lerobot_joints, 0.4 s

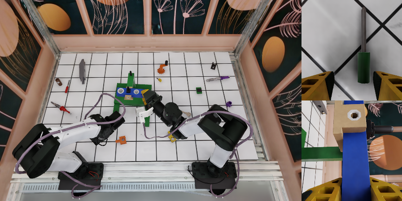R joints 49 100 31 70 7 -89, 313 18 186, 75 66 1, 0 -2 100, 24. L joints -43 77 33 -47 -25 -89, 172 238 30, 27 32 -91, 71 -70 -4, 45. Camera -167 -5 967, 49 -1 -87, -1 -100 1
{"right_j1.pos": 49.2, "right_j2.pos": 99.9, "right_j3.pos": 30.9, "right_j4.pos": 70.1, "right_j5.pos": 7.1, "right_j6.pos": -89.5, "right_grip.pos": 26, "left_j1.pos": -43.4, "left_j2.pos": 77.2, "left_j3.pos": 32.5, "left_j4.pos": -46.8, "left_j5.pos": -24.8, "left_j6.pos": -88.7, "left_grip.pos": 48}

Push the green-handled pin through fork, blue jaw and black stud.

{"right_j1.pos": 49.2, "right_j2.pos": 99.9, "right_j3.pos": 30.9, "right_j4.pos": 70.1, "right_j5.pos": 7.1, "right_j6.pos": -89.5, "right_grip.pos": 0, "left_j1.pos": -40.9, "left_j2.pos": 78.8, "left_j3.pos": 30.8, "left_j4.pos": -39.4, "left_j5.pos": -24.7, "left_j6.pos": -85.0, "left_grip.pos": 48}
